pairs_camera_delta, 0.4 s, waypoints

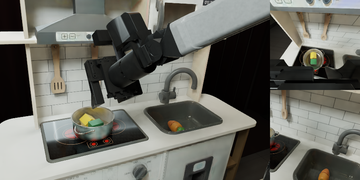R -70 33 588, -53 26 81, 80 -16 58, 74. Camera 387, 6 -92 -39

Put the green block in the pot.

done
